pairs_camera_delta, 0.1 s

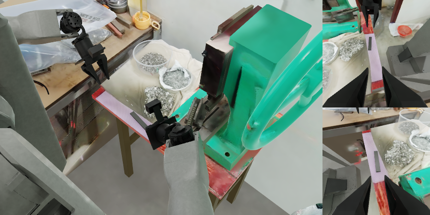R -29 66 1135, -43 -11 89, 83 -43 35, 33. L -199 -98 1198, 48 87 15, -78 50 -39, 33. Camera 1004, 1 -60 -80

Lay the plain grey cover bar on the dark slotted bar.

R: position x=-5 y=-10 z=+10 rotation rx=+1.2 ry=-1.9 rz=-1.8 grip=+1 | L: position x=-8 y=-4 z=+1 rotation rx=+0.0 ry=-0.4 rz=+0.4 grip=+1
